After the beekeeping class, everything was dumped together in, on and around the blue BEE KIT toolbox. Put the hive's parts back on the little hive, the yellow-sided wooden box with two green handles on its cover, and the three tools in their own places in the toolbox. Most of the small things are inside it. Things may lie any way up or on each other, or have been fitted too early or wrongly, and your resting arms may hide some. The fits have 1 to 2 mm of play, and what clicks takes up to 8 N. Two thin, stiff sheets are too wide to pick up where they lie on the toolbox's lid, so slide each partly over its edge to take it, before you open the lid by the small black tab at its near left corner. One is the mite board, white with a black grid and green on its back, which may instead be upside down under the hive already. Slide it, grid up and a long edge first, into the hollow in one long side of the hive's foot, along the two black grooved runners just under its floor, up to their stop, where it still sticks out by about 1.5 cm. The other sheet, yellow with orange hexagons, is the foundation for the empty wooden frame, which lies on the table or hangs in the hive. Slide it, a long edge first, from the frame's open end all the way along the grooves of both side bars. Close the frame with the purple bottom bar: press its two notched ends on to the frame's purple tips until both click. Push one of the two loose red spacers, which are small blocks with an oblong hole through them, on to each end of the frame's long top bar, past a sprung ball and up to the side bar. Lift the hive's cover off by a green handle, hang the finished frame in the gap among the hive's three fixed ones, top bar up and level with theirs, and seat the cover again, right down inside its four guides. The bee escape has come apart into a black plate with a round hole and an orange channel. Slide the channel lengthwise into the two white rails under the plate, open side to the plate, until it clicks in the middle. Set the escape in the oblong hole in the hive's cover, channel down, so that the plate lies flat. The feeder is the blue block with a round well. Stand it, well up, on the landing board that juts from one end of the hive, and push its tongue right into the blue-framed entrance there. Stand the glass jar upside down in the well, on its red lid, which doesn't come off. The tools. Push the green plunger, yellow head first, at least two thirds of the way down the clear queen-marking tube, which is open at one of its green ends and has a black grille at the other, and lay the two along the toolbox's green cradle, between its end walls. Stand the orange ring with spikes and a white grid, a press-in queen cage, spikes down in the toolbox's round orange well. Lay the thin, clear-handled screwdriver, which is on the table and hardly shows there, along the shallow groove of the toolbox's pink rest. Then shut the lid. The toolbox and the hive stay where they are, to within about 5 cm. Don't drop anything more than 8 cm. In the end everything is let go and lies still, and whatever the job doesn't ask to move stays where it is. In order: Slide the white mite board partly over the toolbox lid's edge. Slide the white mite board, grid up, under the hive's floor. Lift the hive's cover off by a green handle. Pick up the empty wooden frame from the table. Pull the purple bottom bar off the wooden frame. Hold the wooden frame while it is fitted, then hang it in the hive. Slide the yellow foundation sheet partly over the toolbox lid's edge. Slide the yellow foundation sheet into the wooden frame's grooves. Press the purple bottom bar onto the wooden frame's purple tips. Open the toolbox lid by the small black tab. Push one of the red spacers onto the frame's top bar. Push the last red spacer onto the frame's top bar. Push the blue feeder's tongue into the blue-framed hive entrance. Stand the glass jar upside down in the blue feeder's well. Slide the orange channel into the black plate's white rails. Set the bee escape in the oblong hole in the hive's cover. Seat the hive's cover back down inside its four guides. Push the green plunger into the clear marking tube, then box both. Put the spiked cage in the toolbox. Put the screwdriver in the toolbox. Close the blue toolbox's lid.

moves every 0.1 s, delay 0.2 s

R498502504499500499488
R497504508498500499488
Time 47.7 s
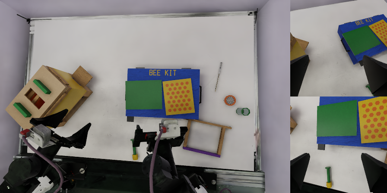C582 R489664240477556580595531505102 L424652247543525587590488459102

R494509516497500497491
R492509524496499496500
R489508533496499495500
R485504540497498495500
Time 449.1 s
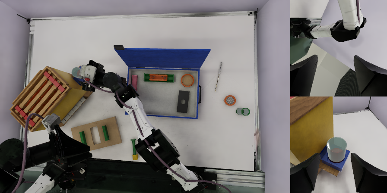C582 R408686289403501526526497597060 L441642221584547526530418549068

hold
hold
hold
R503501502499502499460
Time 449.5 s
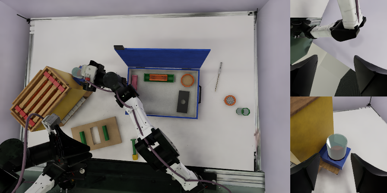C582 R408688289403502526525499597060 L441642221584547526530418549068

R505503504499503497460
R509506508498506495460
R513507513498509494478
R515507517498511493483
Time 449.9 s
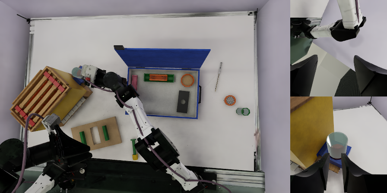C582 R408689289403503526526499597022 L441642221584547526530418549068

R515505519499512493500
R510501520500511494500
R505499519501510495500
R498496518502508496500
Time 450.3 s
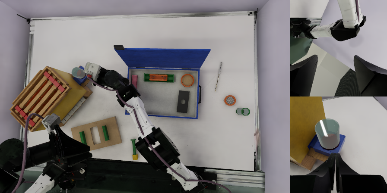C582 R412695292406512532532502595000 L441642221584547526530418549068

R493493518503507497500
R491495516503505498500
R494497512502504499500
R493498509501503499500
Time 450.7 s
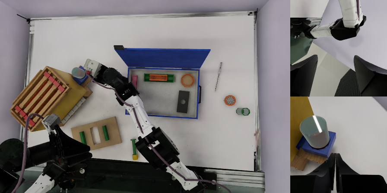C582 R413698297410518540541501591000 L441642221584547526530418549068

R492495507502503499500
R489492508503502500500
R488491507503502500500
R487492506503502500500
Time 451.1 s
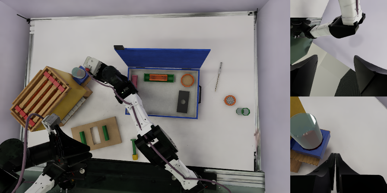C582 R413701300412521543544502590000 L441642221584547526530418549068

R489492503
R491491501
R492489500503500501500
R493487501503500502500
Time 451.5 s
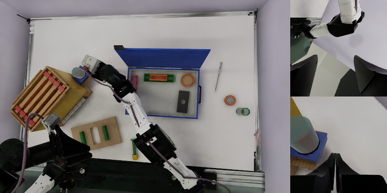C582 R411702301413522544546501589000 L441642221584547526530418549068

R493487501504499502500
R493487501504499502500
R493488501503499502500
R494491500
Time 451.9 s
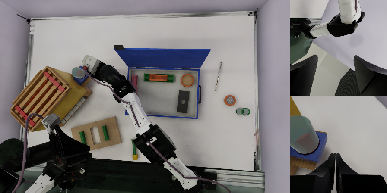C582 R411701301413522544546501589000 L441642221584547526530418549068

R497496499
hold
R501502500
R501502501
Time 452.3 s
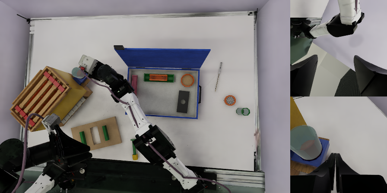C582 R409698301412520544545500589000 L441642221584547526530418549068

R501502501
R501502501
hold
hold
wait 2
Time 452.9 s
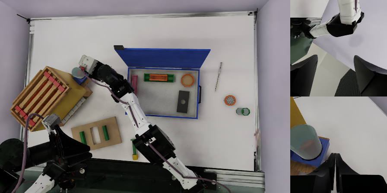C582 R409699301412520544545500589000 L441642221584547526530418549068

R499499498
R497500496
R495500493
R493500491
R491500488
R490500487
R491500487
R492498489
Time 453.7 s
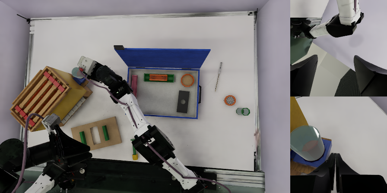C582 R408699300412520544545500589000 L441642221584547526530418549068

R494497490
R494496489
R492496487
R491494486
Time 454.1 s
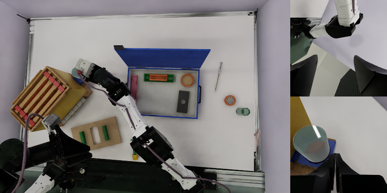C582 R406700299413521545546499589000 L441642221584547526530418549068

R491492487
R493491488
R495491490
R495491490
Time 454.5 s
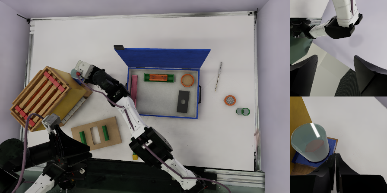C582 R405701298414521546547499588000 L441642221584547526530418549068

R495491490
R495491490
R495491490
R495490490
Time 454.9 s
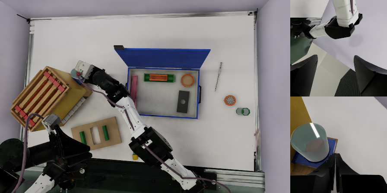C582 R405702298414521546547498588000 L441642221584547526530418549068

R495490491
R495490491
R494490492500497501500
R494491492500497501500
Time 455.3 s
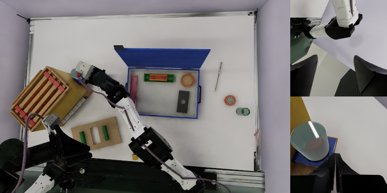C582 R405702297414521547548498588000 L441642221584547526530418549068

R494491493500497502500
R494492493500497502500
R494492493500497502500
R494492493501497502500
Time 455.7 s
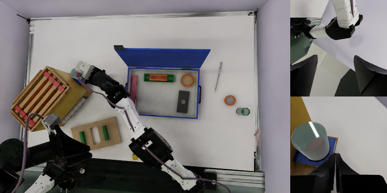C582 R405702297415522548548499587000 L441642221584547526530418549068

R494493494501497502500
R494493494501497502500
R494494494501497502500
R494493494501497502500
R494493494501497502500
R494494494501497502500
R494494494501497502500
R494494495501497502500
R494494495501497502500
R494494495501497502500
R495494495501497502500
R496494497501497502500
R498495498501497502500
R500495501501497502500
R502495503501497502500
R502495503501497502500
R503495504501497502500
R505495506501497502500
R505492507501498502500
R505491507
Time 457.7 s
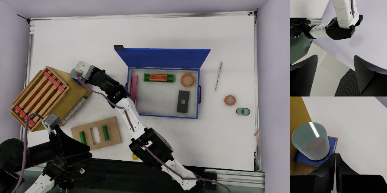C582 R406701297415522547548499588000 L441642221584547526530418549068

R505491507
R505491507
R505491507
R505492507
R505492508
R505493507
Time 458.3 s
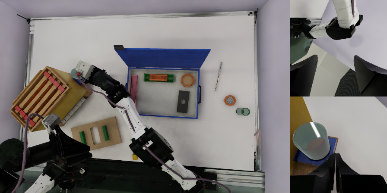C582 R406701297414521546547500588000 L441642221584547526530418549068

R508497513502503500500
R509503515501505499500
R508506515501505498500
R508508514501505498500
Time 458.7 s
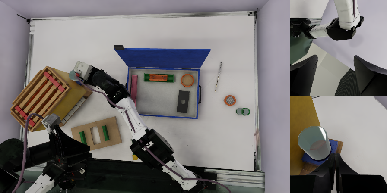C582 R404697295411519541542501591000 L441642221584547526530418549068

R509511513500505497500
R510516513499506497500
R510517512499506497500
R508516510499505497500
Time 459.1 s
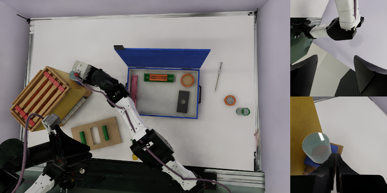C582 R404694295410517540541500591000 L441642221584547526530418549068

R507516507499504497500
R506516506499503497500
R504515504498502497500
R503515501498501498500
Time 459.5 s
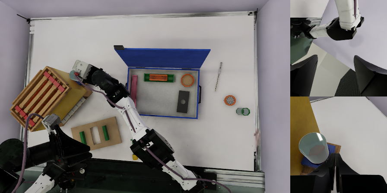C582 R404694296411517543544499590000 L441642221584547526530418549068

R501514499498500498500
R500512498
R500509497
R500506497
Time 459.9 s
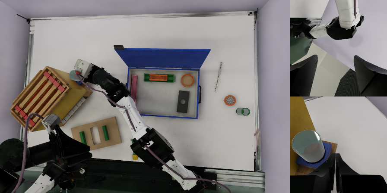C582 R405696298412518545545499589000 L441642221584547526530418549068

R500503497
R499500498
R499499499
R499498499
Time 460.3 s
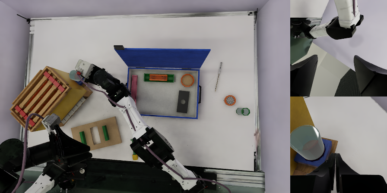C582 R406699297413519544545499589000 L441642221584547526530418549068

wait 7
R498498499
R496498497
R495498495500499500500
R495498495
R493498493500498500500
R491497491
R489497490
R488496488501497501500
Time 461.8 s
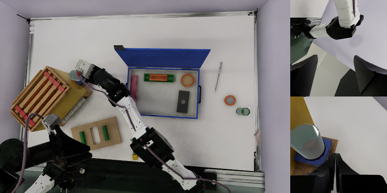C582 R406699297413520544545500589000 L441642221584547526530418549068

R490496490
R493496493
R495496496
R495496496
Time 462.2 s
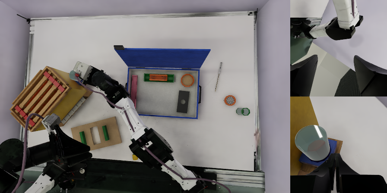C582 R404699295412520543544500590000 L441642221584547526530418549068

R495496496
R495496496
R496496496
R496496496
R496496497
R496496497
R496496497
R496496497
R496496497
R497496497
R497497497
R497497497
R497497497
R497498497
R498498497
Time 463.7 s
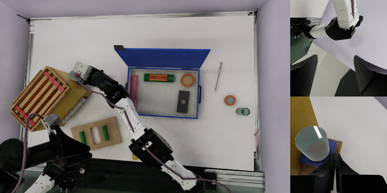C582 R404699295412520544544499590000 L441642221584547526530418549068

R498499497
R498498497
R498499497
R498499497
R498499497
R498499497
R498499498
R498499498
R498499498
R498499498
R502498500
R506498503
R512495503
R519493502
R529488497499500499500
R539483492498502499500
R548476489498506498500
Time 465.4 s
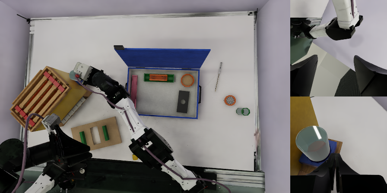C582 R404699295412519544544498590000 L441642221584547526530418549068

R552471490498510499500
R549471495499512500500
R553473503499518500500
R558479509498522499500
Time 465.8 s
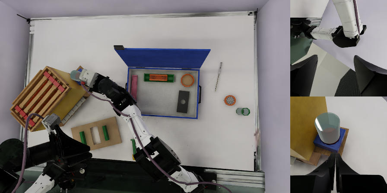C582 R413695285411522541542500591000 L441642221584547526530418549068

R564484510497526498500
R556488516497524498500
R558486518498526498500
R561487517497528497500
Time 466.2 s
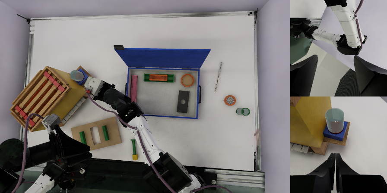C582 R421688278414522546548503588000 L441642221584547526530418549068

R570492513496530496500
R562493516496527496500
R565496517496529495540
R569503519494531494540
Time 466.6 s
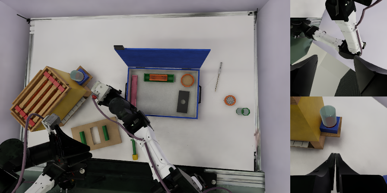C582 R429684275420522555557504582000 L441642221584547526530418549068

R573513516492532493540
R577516520491534493540
R579517525492536493540
R568519525493531493540
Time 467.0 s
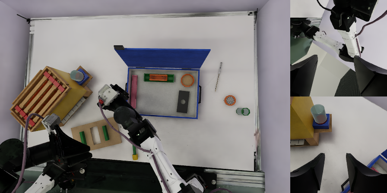C582 R440679272430523567570505571048 L441642221584547526530418549068

R562521525493528493520
R564524526493529493512
R571528528492532493500
R567524526494529494500
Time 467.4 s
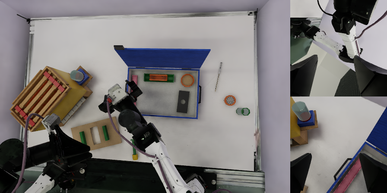C582 R449680274441527577580506559096 L441642221584547526530418549068

R563521524494527494500
R565521523495528494500
R572523525494532494500
R568522523494529494500
